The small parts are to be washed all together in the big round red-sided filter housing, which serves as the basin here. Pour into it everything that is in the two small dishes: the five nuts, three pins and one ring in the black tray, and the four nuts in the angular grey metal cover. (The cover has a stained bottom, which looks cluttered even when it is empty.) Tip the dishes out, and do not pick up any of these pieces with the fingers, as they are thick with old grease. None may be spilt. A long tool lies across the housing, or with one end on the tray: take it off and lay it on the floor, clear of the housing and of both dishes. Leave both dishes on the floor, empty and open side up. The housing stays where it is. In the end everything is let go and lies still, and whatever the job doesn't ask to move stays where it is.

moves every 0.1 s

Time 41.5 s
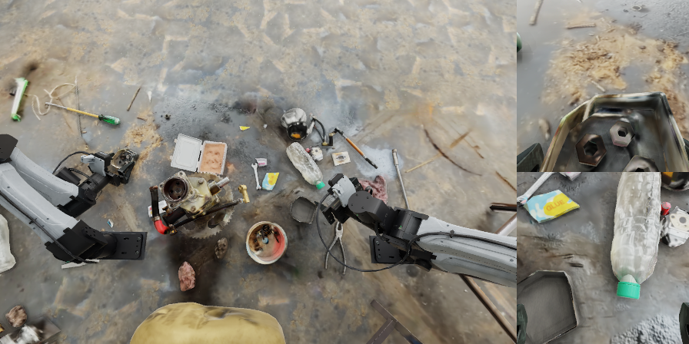C576 R553683284456575549572497569098 L370710320535545582592498462085

L495503502499497502484
L495503502499497502484
L495503502499497502490
L495503502499497502490
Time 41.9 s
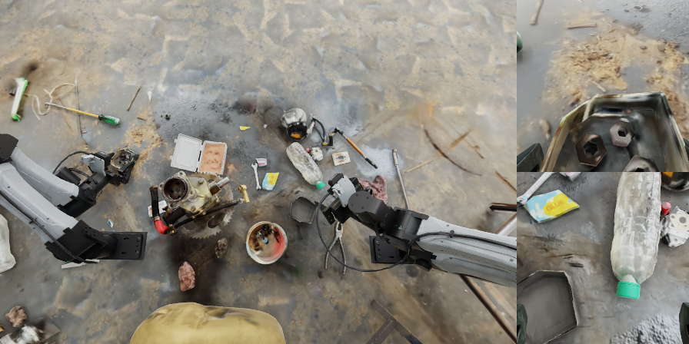C576 R553683284456575549572497569098 L370710321535545582593498462085

L495503501500497502490
L495503501
L496503501
L496503500
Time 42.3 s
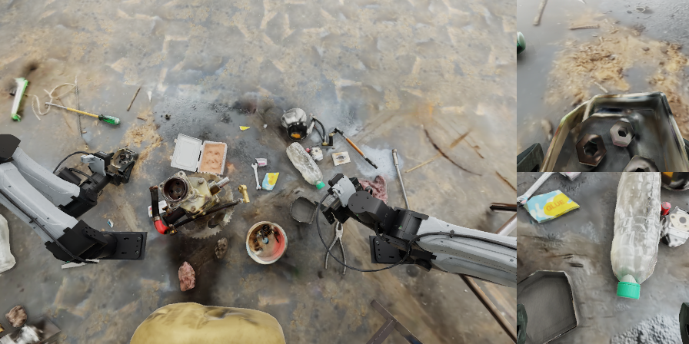C576 R553683284456575549572497569098 L370710321534545583593498463085

L497503500
L497502500
L497502500
L497494502501500501490
L497485504502500502490
L498474504
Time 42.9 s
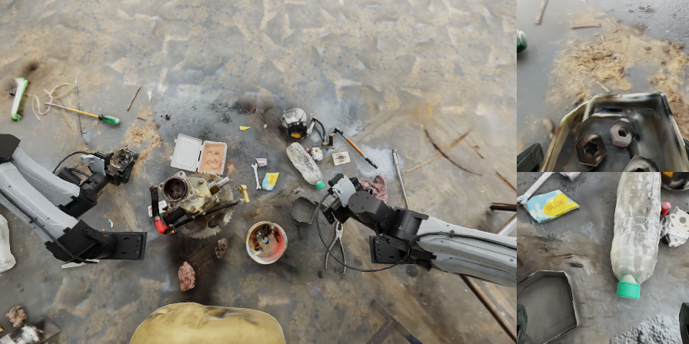C576 R553683284456575549572497569098 L369710321532546583594499465085

L500463503
L519460504500510497490
L539464503497519494490
L560467501493529490490
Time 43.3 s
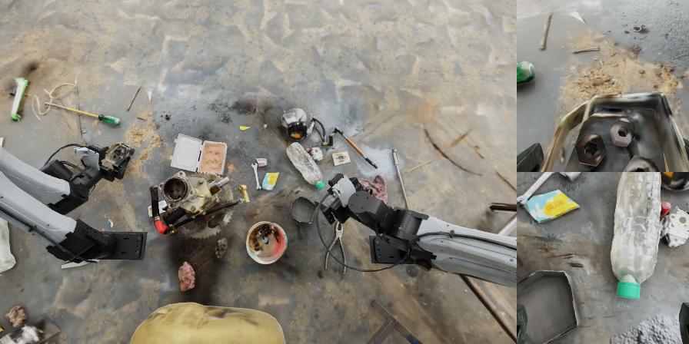C576 R553683284456575549572497569098 L373699323536548580591502459085

L573468497491534488490
L580465492489538486490
L583463487488539486490
L583460482487540486490
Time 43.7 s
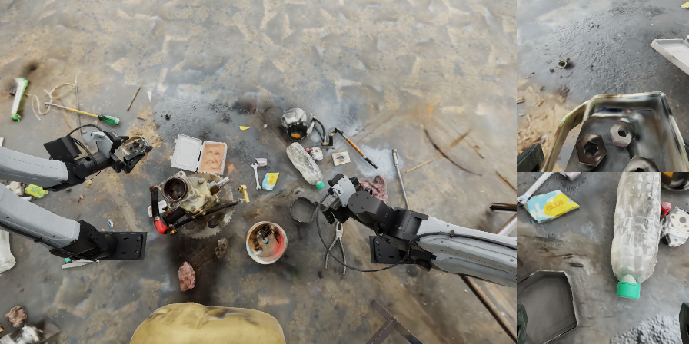C576 R553683284456575549572497569098 L394690326562553558571495429085

L582456478486540486490
L581450478489539487490
L580444478491539488490
L579439476493538488490
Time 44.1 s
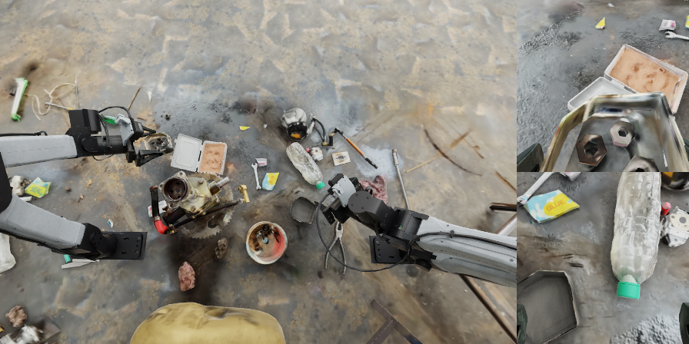C576 R553683284456575549572497569098 L415681325578556528542487410085

L578436476494537489490
L577434473494535489490
L576435470493534489490
L574440465492533489490
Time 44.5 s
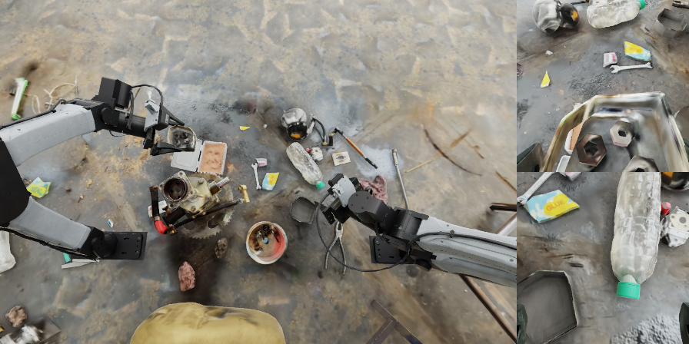C576 R553683284456575549572497569098 L443663323583555494500489401085

L573444462490533490490
L571447456489531491490
L570447454489530491490
L568451448489529492490
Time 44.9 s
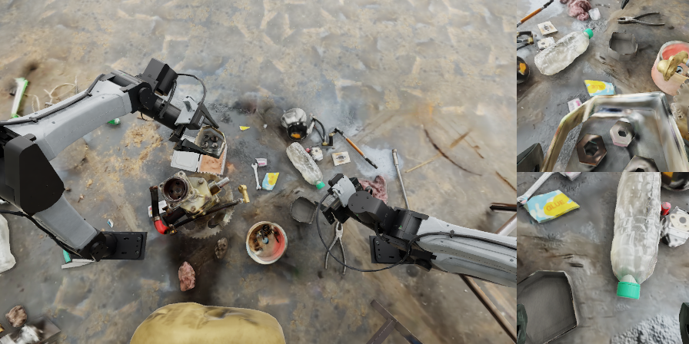C576 R553683284456575549572497569098 L468652315576555466466490407085

L566455445489529493490
L562464438490529494490
L559471432491528494490
L550483425493528495490
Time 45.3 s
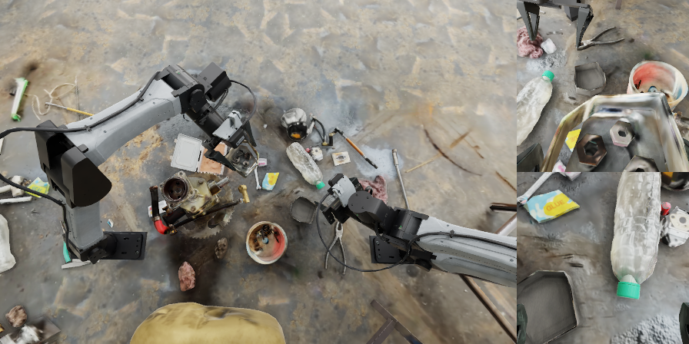C576 R553683284456575549572497569098 L491647299562555444437492423085

L544492422495528495490
L534506421498528498490
L527517423502528500490
L516530428508527505490
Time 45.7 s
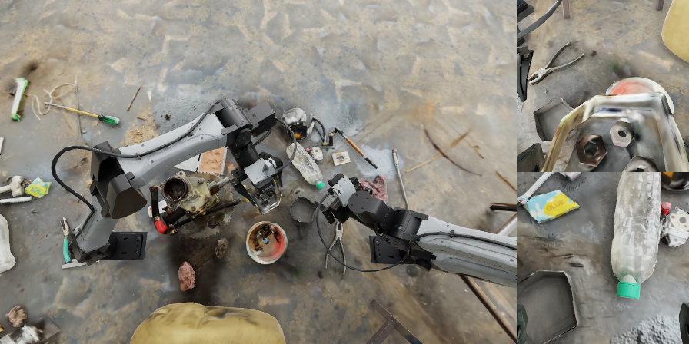C576 R553683284456575549572497569098 L505654274541559430415496447085

L510538434514526508490
L502537447516522509490
L499533458516519508490
L497519473510512505490
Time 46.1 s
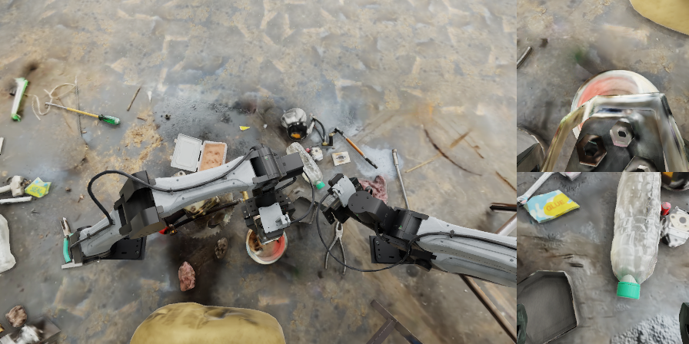C576 R553683284456575549572497569098 L507669255516575435405495470085

L498508484505507503490
L498497494
L498492496
L499489494495500500490
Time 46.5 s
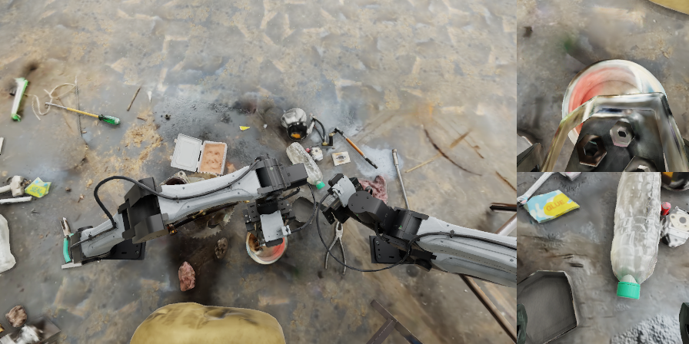C576 R553683284456575549572497569098 L507673254512579440403495474085

L499488493495500499490
L499488493494500499490
L499488493494500500490
L498488493494500500490
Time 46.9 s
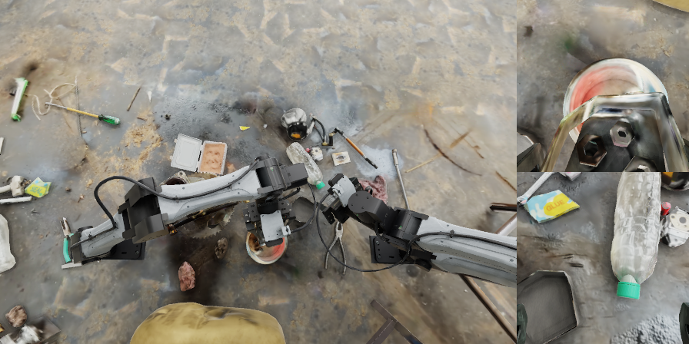C576 R553683284456575549572497569098 L507672254512580441403496475085

L499489492494500500490
L498493493494500501490
L498495495496499500490
L499497497
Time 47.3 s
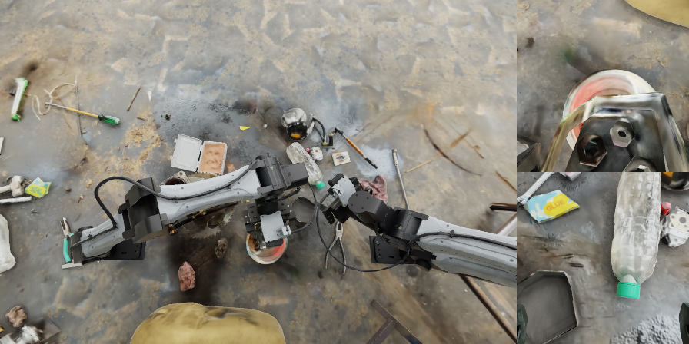C576 R553683284456575549572497569098 L507670252512577437403494475085

hold
hold
L502497501
L502497501
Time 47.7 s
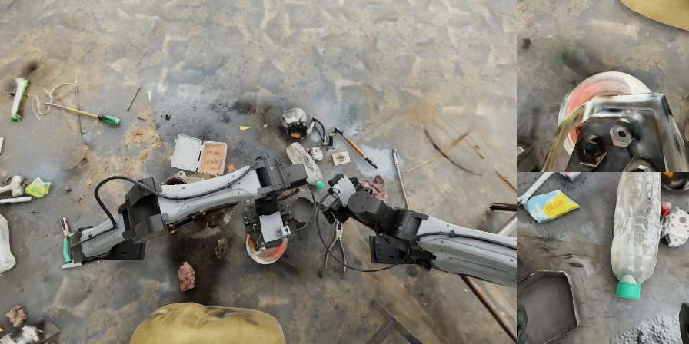C576 R553683284456575549572497569098 L506671252512576436403494475085

L502497502
L501496501
L501495501
L500496501
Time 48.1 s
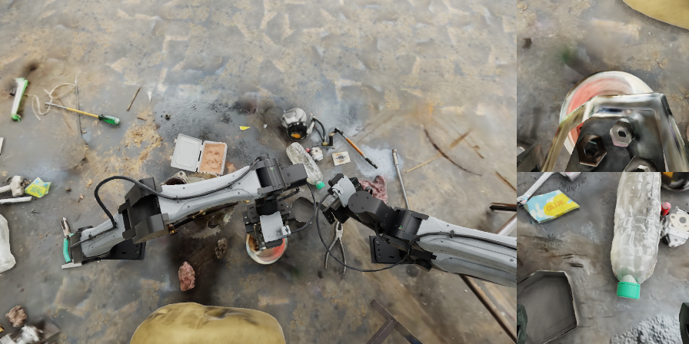C576 R553683284456575549572497569098 L507671252512576436403494475085

L500495501
L500496501
L500497501
hold
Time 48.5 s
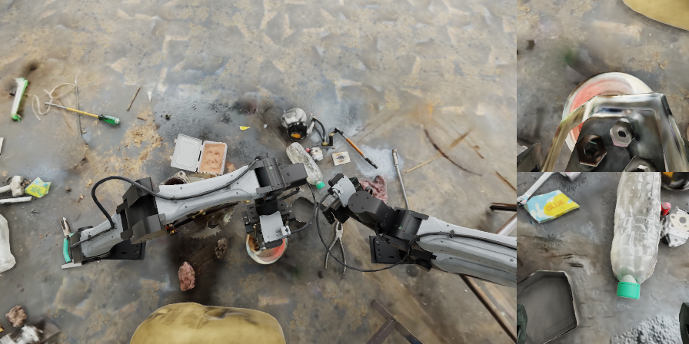C576 R553683284456575549572497569098 L507670252513576436403495474085

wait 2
L499505504506501502490
L498509508511502503490
L499515511520504504490
L501518514528506505490
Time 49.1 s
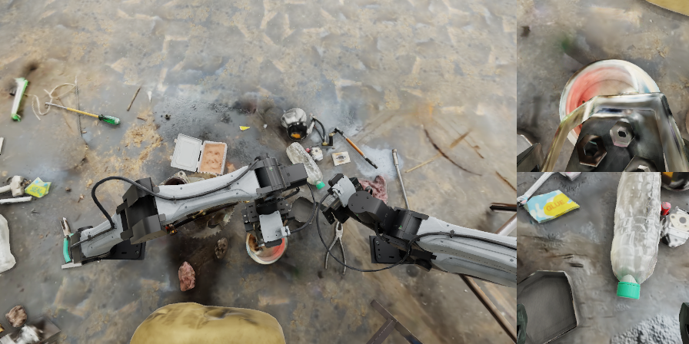C576 R553683284456575549572497569098 L506672254510582443403495475085

L504521513534509504490
L506524513537510504490
L505528516538510504490
L504529520539509504490
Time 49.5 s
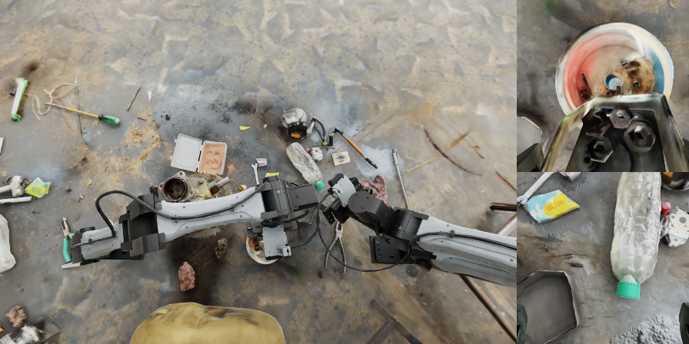C576 R553683284456575549572497569098 L507677254503596471401499485085

L503525521540508504490
L501521518541507504490
L500513514542507504490
L501506510542507502490
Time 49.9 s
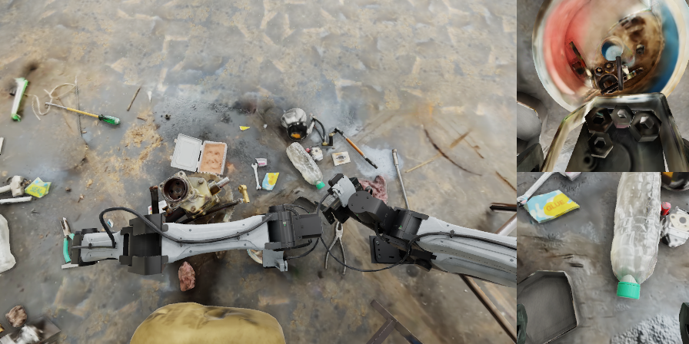C576 R553683284456575549572497569098 L507683254498600505400498494085

L503499509542507501490
L504496510543506500490
L505492510543506499490
L503494510544506500490
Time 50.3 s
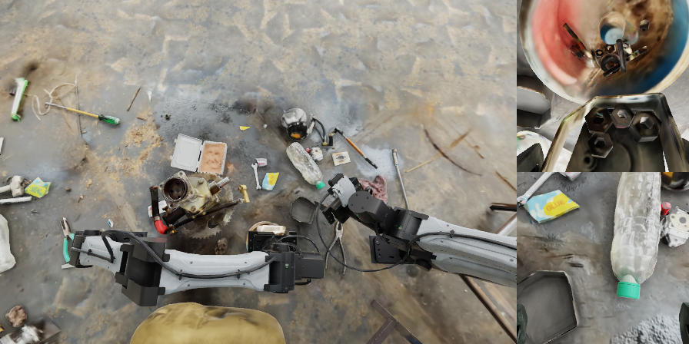C576 R553683284456575549572497569098 L508681251501593538400499503085

L501497508545506501490
L499500508545506502490
L498504507545506503490
L499501506545506502490
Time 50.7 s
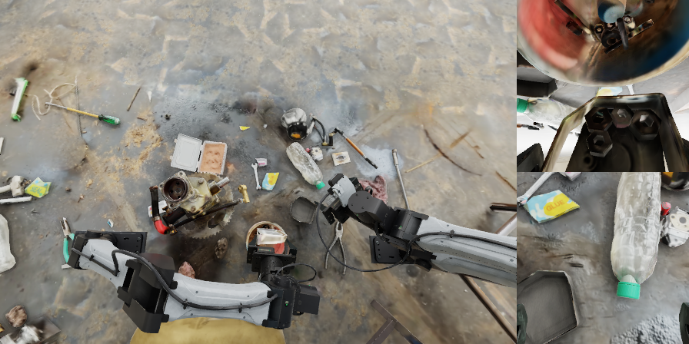C576 R553683284456575549572497569098 L507681247504575566400498509085

L501498505541507500490
L502497504537507499490
L501497504529506500490
L502499505522505500490
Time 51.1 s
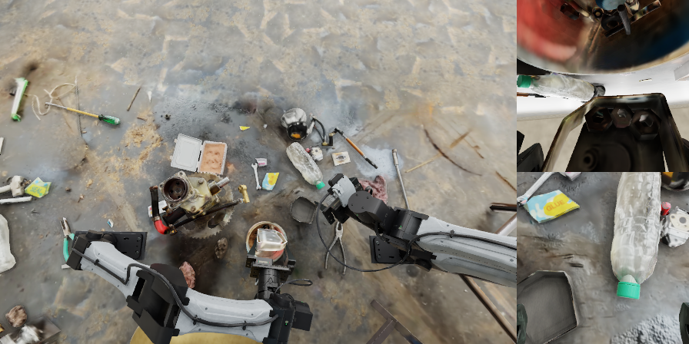C576 R553683284456575549572497569098 L507682245509557582401497513085

L501499507517504501490
L501499507514504502490
L501501507513504503490
L500503506512504503490
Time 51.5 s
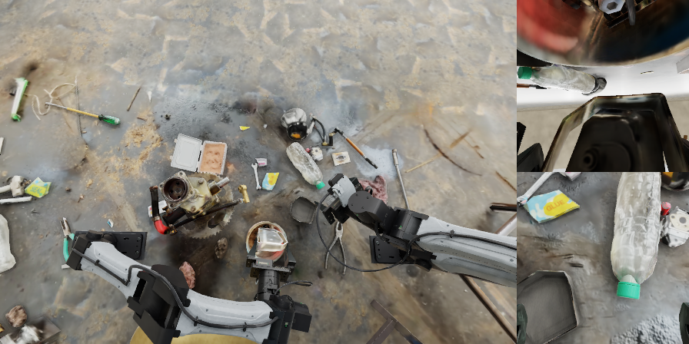C576 R553683284456575549572497569098 L508681246510554584401498513085

L500503506511503503490
L500504505511503503490
L499505505510503503490
L500503503508503502490
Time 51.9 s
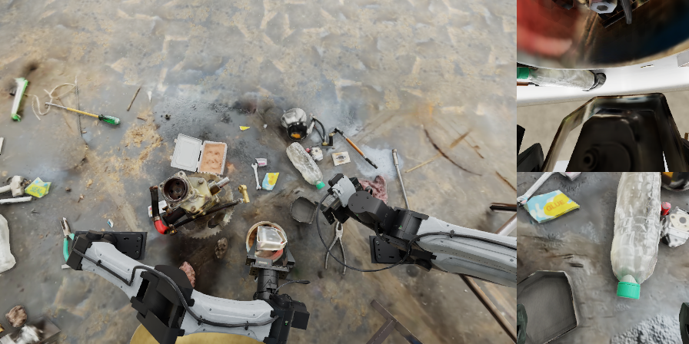C576 R553683284456575549572497569098 L507682247510549587401495515085

L501497502505502501490
L501496502503501500490
L500498502
hold
